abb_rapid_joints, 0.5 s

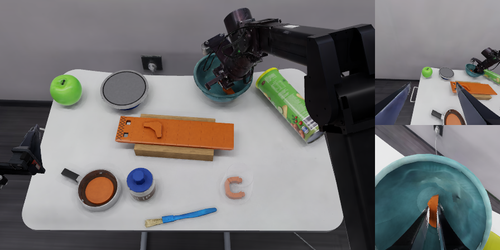R joints 18 142 109 -35 -6 -18, 521 -121 38, 29 21 -94, 59 -81 0, 16. L joints 1 6 2 -1 8 -6, 251 285 236, 98 -13 -14, -11 -98 14, 87. Camera -33 -27 708, 53 1 -85, 0 -100 -1
T_ROB_R: MoveAbsJ [17.9,142.1,109.0,-35.3,-5.6,-17.6], vmax, fine, tool0;
T_ROB_R: g_MoveTo 16.5;
T_ROB_L: MoveAbsJ [0.9,6.2,2.1,-0.9,8.1,-5.8], vmax, fine, tool0;
T_ROB_L: g_MoveTo 87.3;

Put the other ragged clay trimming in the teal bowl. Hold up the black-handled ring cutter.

T_ROB_R: MoveAbsJ [17.9,141.8,108.7,-35.1,-5.9,-17.5], vmax, fine, tool0;
T_ROB_R: g_MoveTo 48.5;
T_ROB_L: MoveAbsJ [3.4,14.9,7.6,-7.5,11.6,6.1], vmax, fine, tool0;
T_ROB_L: g_MoveTo 39.8;
